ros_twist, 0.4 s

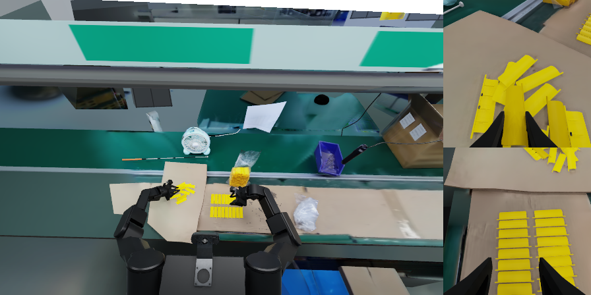R 441 -115 154, 3 71 -71, 100 -5 0, 45. L 568 245 47, 50 -72 -49, -83 -56 -1, 20. Camera -127 -50 1264, 67 0 -75, 1 -100 1

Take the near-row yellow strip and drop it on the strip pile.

right_twist: {linear: {x: 0.000, y: 0.000, z: 0.000}, angular: {x: 0.00, y: 0.00, z: 0.00}}
right_gripper: {position: 0.046}
left_twist: {linear: {x: 0.000, y: 0.001, z: 0.000}, angular: {x: 0.01, y: 0.00, z: -0.01}}
left_gripper: {position: 0.050}
